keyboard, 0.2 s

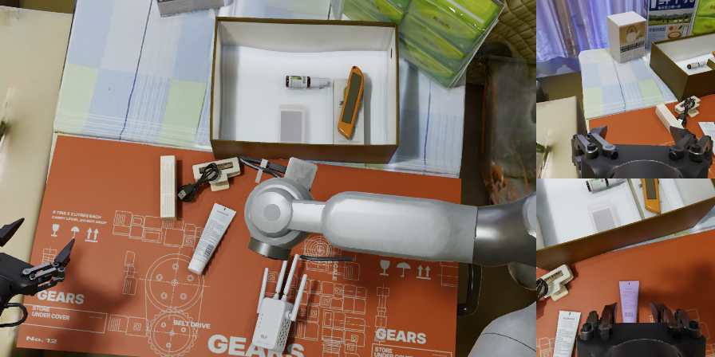R 44 1216 275, 8 97 25, 95 0 -31, 49. L -348 1107 212, 30 60 74, 93 0 -38, 89. Camera 1329, 0 97 26, 100 0 0

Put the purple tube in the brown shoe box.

R> a8 f16 s16 z2
